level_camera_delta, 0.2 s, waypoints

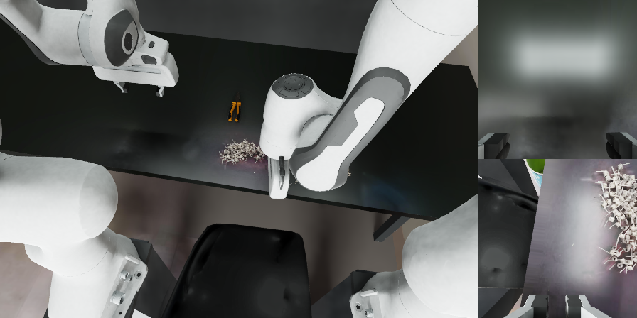R 88 661 405, -2 100 0, 2 0 100, 14. L -247 567 590, 0 100 0, 99 0 -14, 78. Camera 707, 0 83 55, 100 0 0

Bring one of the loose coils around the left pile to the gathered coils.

R439487535499506497502 L500500500500500500501
